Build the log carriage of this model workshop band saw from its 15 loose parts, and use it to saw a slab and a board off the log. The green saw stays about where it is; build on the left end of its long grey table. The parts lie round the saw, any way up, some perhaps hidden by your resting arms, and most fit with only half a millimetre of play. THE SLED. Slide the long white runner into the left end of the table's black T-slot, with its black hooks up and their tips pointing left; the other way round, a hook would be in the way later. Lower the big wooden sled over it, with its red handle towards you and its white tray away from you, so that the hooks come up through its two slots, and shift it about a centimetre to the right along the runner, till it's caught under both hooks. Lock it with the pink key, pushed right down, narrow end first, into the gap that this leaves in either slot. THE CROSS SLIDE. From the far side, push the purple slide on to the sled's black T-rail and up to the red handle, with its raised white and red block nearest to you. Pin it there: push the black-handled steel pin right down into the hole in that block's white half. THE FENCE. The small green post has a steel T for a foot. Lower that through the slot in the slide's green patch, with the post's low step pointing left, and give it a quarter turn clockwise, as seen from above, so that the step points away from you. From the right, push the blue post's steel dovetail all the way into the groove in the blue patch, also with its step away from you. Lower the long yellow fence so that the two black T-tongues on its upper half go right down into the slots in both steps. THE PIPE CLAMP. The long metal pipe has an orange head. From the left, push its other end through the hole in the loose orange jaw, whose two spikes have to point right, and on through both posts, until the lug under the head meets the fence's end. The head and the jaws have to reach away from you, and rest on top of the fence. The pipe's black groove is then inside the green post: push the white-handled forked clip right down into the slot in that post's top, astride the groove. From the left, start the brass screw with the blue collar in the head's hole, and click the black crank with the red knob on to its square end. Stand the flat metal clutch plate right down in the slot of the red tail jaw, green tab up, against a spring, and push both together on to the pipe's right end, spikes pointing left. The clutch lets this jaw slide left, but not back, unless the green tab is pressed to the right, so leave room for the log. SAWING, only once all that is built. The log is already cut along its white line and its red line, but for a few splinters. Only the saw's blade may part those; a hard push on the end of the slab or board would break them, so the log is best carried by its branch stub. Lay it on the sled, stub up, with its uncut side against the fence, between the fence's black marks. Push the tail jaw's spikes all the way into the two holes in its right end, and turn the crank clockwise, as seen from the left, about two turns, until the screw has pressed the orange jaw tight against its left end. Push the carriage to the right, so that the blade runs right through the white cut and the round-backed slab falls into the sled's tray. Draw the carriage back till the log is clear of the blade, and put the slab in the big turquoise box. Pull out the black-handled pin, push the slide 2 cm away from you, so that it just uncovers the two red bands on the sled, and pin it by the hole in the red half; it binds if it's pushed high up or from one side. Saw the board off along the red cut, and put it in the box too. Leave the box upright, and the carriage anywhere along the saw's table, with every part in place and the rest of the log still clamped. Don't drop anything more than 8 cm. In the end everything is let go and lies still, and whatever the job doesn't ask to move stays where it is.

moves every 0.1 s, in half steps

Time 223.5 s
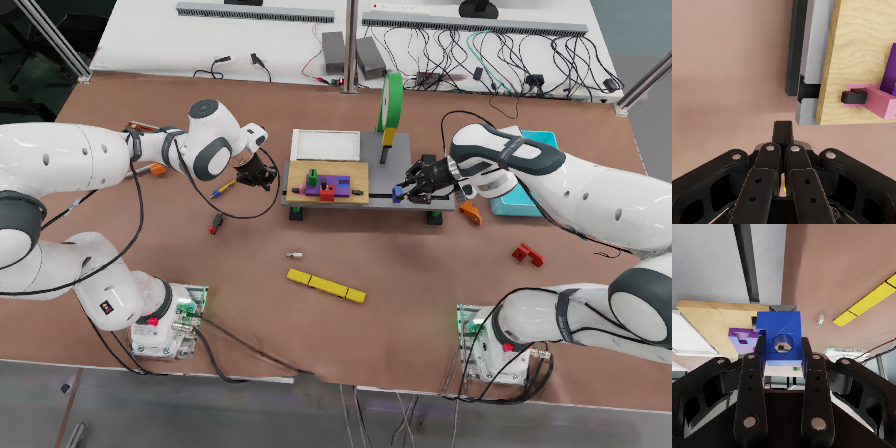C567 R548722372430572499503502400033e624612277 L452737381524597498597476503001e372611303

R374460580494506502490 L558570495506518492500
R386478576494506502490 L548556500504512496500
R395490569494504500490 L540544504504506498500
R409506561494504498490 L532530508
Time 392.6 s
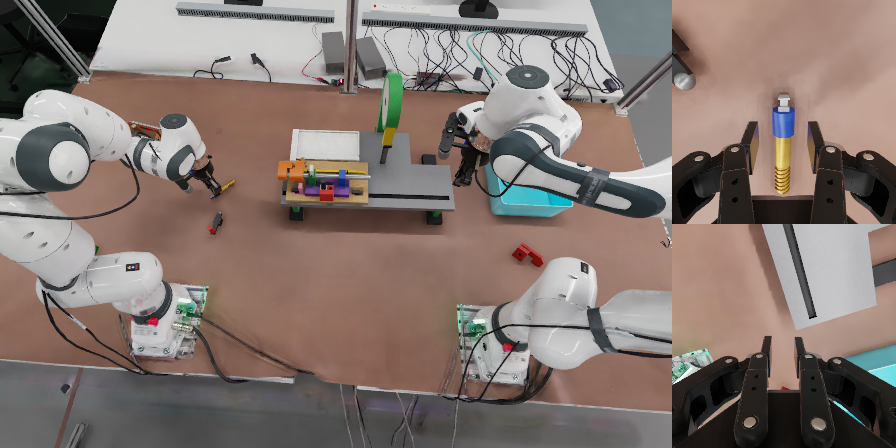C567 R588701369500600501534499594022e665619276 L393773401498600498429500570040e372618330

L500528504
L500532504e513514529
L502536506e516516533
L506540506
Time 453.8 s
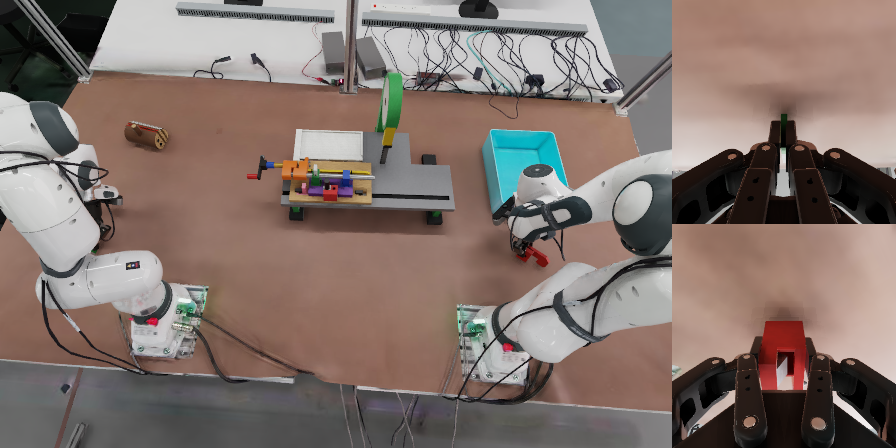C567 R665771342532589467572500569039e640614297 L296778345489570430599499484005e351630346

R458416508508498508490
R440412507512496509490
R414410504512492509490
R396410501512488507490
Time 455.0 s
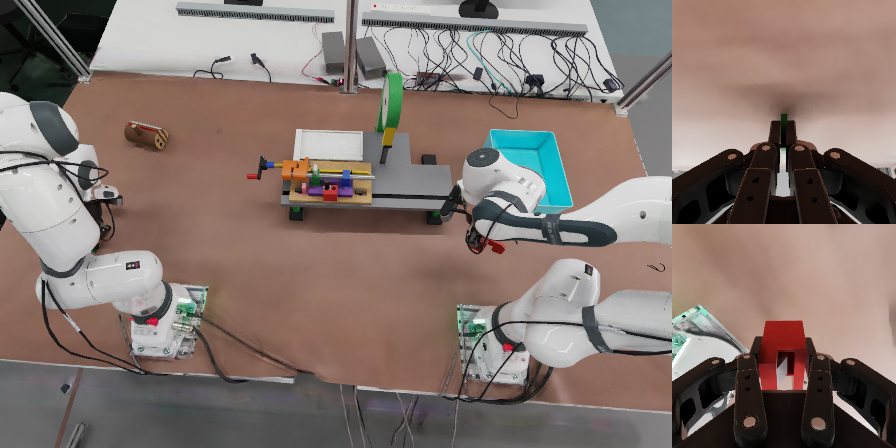C567 R611743340532592479552501585039e657616278 L296778345489570430599499484005e351630346

R336526498502484494490
R334546504502484494490
R342564508504484492490
R352572509504484492490
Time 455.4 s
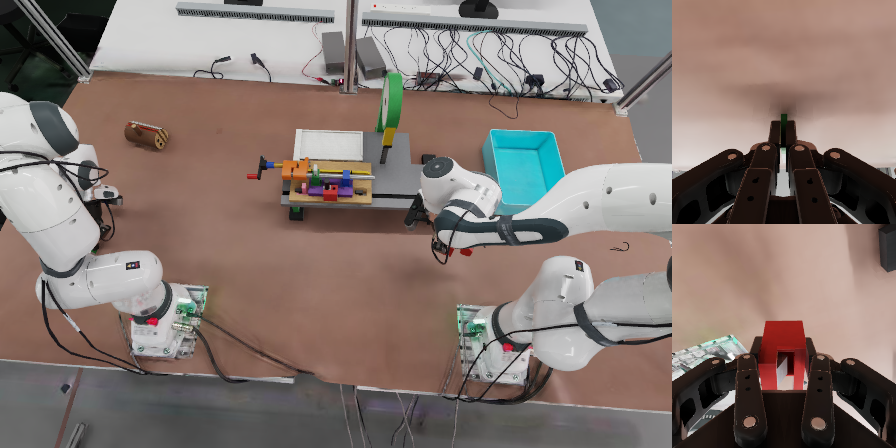C567 R588747337534592482543502590039e640613288 L296778345489570430599499484005e351630346

R370578510504486492490
R382578512502486494490
R405578513502488496490
R421576514502488498490
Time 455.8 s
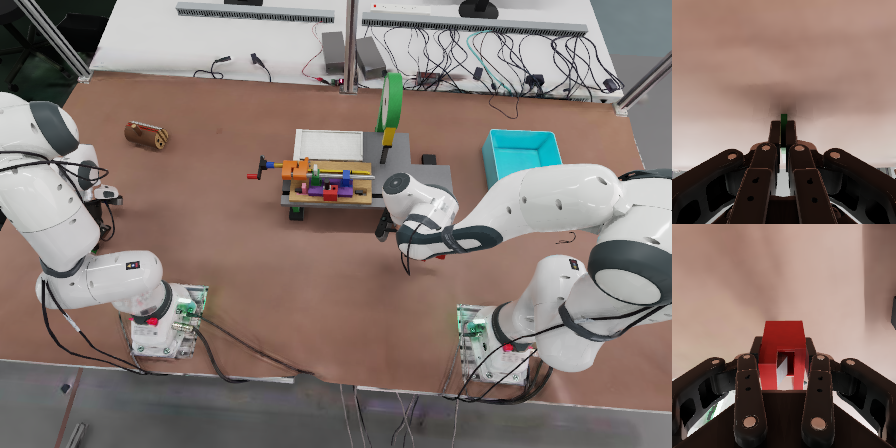C567 R571759337538591485536500593039e615614294 L296778345489570430599499484005e351630346

R443574513502492500490
R459572512502494500490
R474564509
R482556509
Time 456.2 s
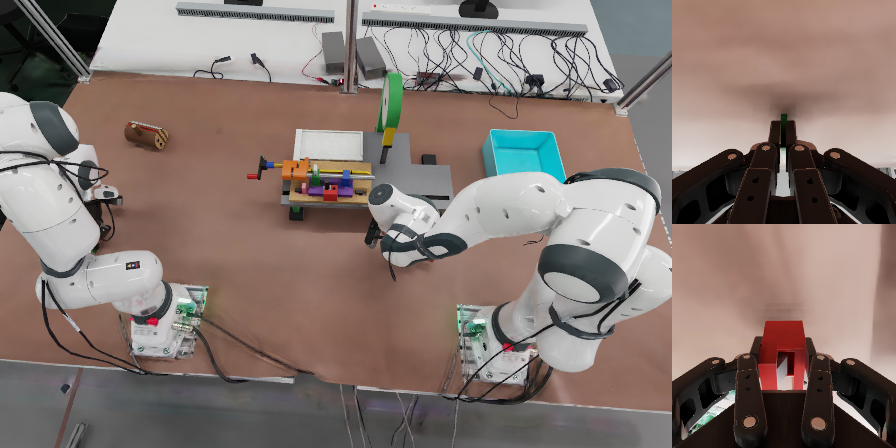C567 R567769337540591486533500594039e601619296 L296778345489570430599499484005e351630346

R486542509
R488530509
R488516509
R486506507502502506490
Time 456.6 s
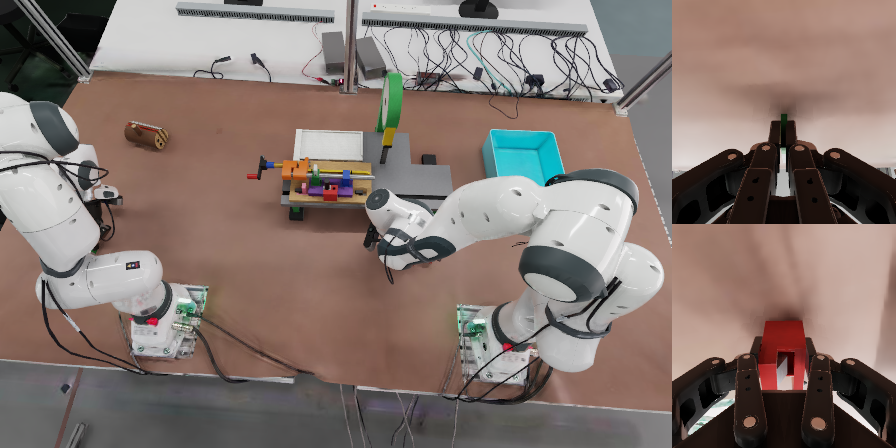C567 R567774338541590487532499595039e596621297 L296778345489570430599499484005e351630346

R486500507502502506490
R488502507502502506490
R490500506
R490500504
R490500504
R490500504
R490500504
R490500504
R490500504
R490500504
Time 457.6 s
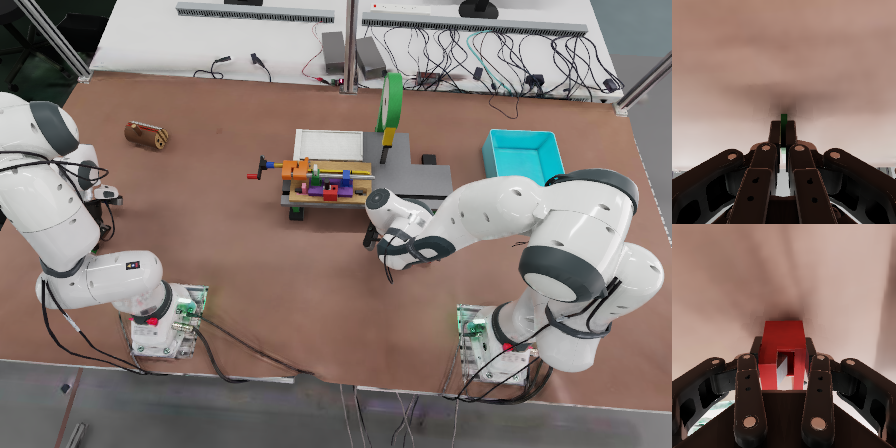C567 R566774338540591487533499595039e596621297 L296778345489570430599499484005e351630346

R492500504
R496500504
hold
hold
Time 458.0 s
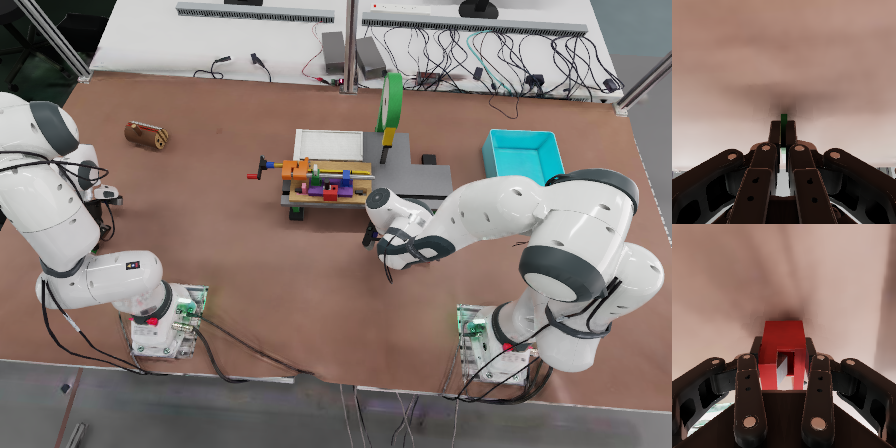C567 R565774338539591487533499594039e596621297 L296778345489570430599499484005e351630346

hold
R502500500500500500518
R504500496500500498518
R504500496498500498518
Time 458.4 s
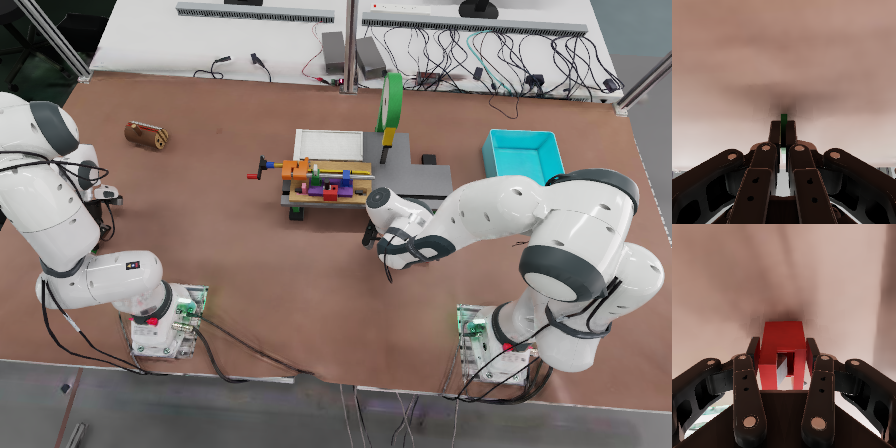C567 R564774339538592488533499594050e597621297 L296778345489570430599499484005e351630346

R506500496498500498513
R504492496
R502486496
R498474498
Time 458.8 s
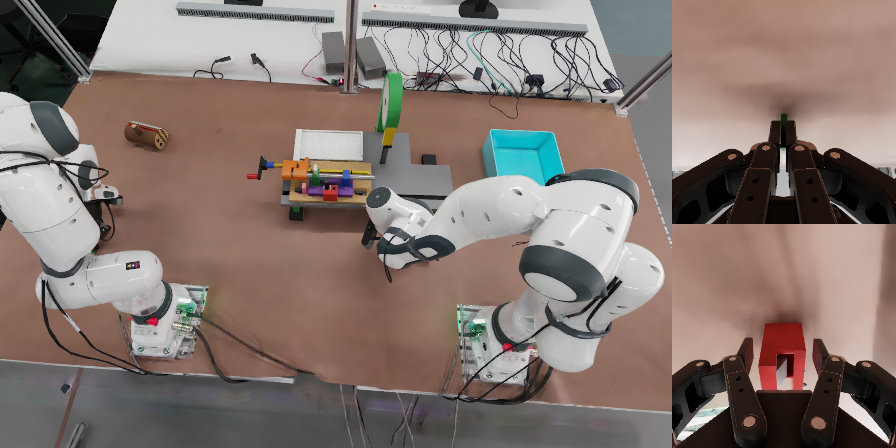C567 R564774339538592488533499594057e597621297 L296778345489570430599499484005e351630346

R494460498
R492450498
R492440496498500494500
R496442494498500494500
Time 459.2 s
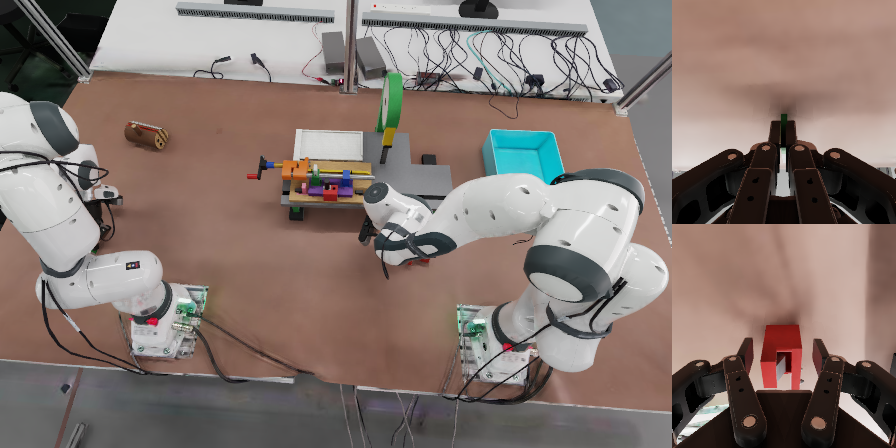C567 R560770340536592488533500594057e598620297 L296778345489570430599499484005e351630346

R500446494498500492500
R504454494498500492500
R508460494500500492500
R512470493500498490500
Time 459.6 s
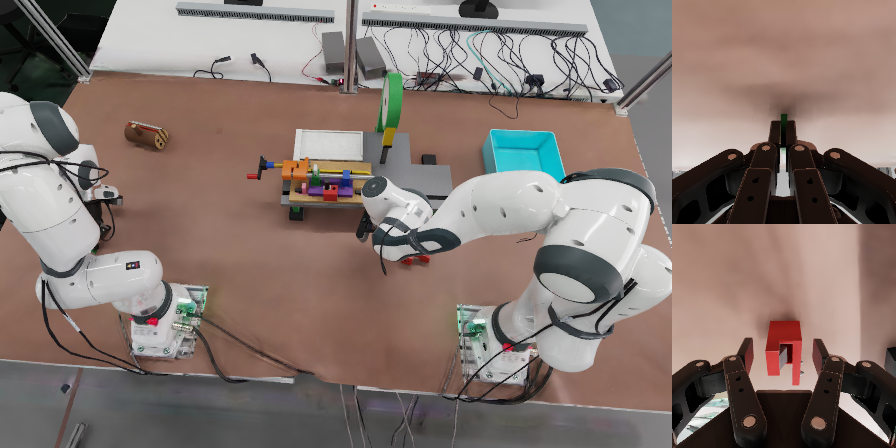C567 R558766341535593487534501594057e601619296 L296778345489570430599499484005e351630346

R516476493500498490500
R516480493500498490500
R516482493500498490500
R516482493500498490500
R516482493500498490500
R516482493500498490500
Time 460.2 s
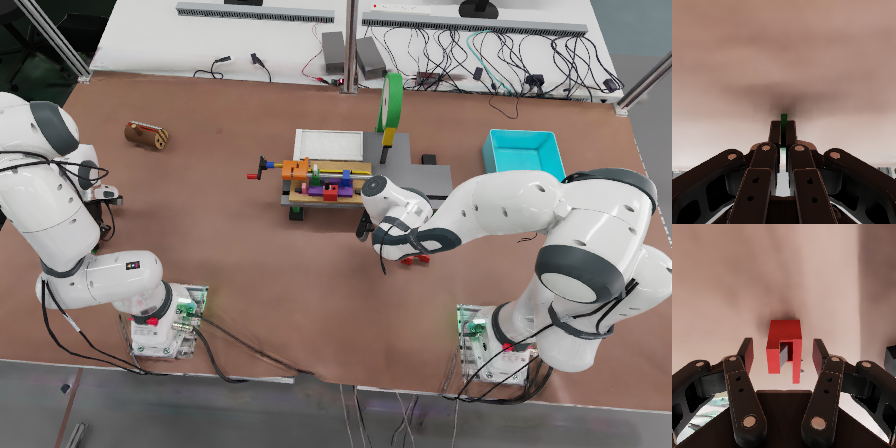C567 R558765341536592486534501594057e601619296 L296778345489570430599499484005e351630346

R516482493500498490500
R514484495502498492500
R510488498
R506492498
